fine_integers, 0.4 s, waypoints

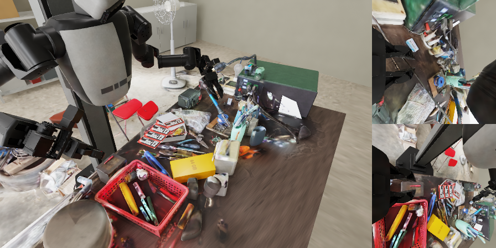R 163 -208 130, -2 64 -77, 100 3 0, 26. L 325 552 59, 68 -31 -66, -41 -91 0, 28. Camera 762 -529 733, -42 67 -61, 84 54 1
16324,-20789,12998,-17853,-18407,-6532,2560,32526,55221,5930,26547,-5745,11939,2787

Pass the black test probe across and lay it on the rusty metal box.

16322,-20795,12969,-17858,-18426,-6534,2638,33215,61069,2399,26743,-6622,10876,2762
